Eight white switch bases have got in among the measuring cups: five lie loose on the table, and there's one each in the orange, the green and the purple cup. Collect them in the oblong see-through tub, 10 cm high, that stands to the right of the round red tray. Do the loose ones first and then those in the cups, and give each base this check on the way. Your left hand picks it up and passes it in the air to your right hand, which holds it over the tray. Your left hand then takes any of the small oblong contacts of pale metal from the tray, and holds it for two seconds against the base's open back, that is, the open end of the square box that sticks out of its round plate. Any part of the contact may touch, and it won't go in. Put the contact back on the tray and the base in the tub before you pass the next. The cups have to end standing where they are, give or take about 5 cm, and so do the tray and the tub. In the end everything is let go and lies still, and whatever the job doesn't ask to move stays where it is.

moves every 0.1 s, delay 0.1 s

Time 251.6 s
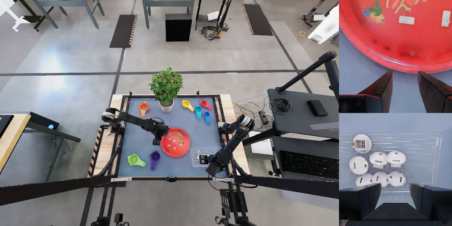C564 R576740264499600498600501499043 L481742310525597496486499401026

R488492506498508505500 L489499511499497501500
R489492505498508505500 L490499511500497502500
R491493504498506504500 L492500509
R490495505497507504500 L491499509500498501500
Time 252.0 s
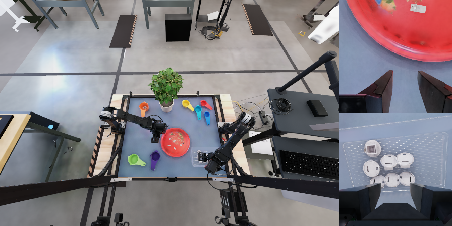C564 R571737266492600496599507488043 L478742314523597496490498401026

R489496506497509505500 L490499510500497501500
R488495506497510506500 L490499512500497501500
R489495505497508505500 L492500509
R489496505496508505500 L491499509499498501500
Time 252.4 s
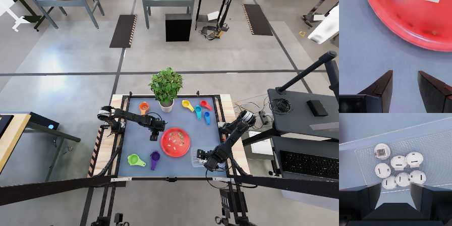C564 R567735268485599493596513476043 L474741318522598497493498400026

R488496506495510506500 L491499510499497501500
R488495506495511506500 L490499511500496501500
R493497504497507504500 L494500506
R493497504497507504500 L493500507500498501500
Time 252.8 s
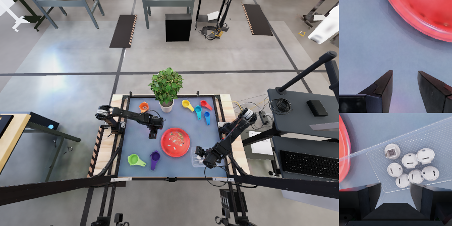C564 R562733270476597490591518463043 L471741321521598497497498400026

R489496505495509505500 L491499509500498502500
R489496505495509505500 L492499510
R490496505495510505509 L492499509500498501500
R489495505493511506509 L490499510499497501500
